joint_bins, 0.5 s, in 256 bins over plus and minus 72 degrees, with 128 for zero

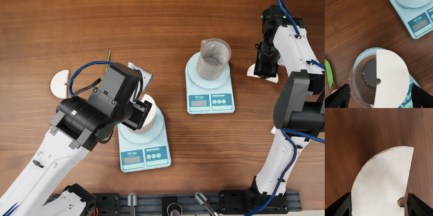R joints -5 127 102 -65 11 100, 420 -329 53, -2 -20 -98, -96 27 -4, 55. L joints -34 72 72 -61 -2 -4, 250 87 235, 42 -27 -87, -50 -86 2, 59. Camera 29 29 889, 30 -2 -95, -2 -100 1

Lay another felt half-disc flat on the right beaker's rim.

138 109 136 116 123 61 40 160 106 82 174 129 136 111
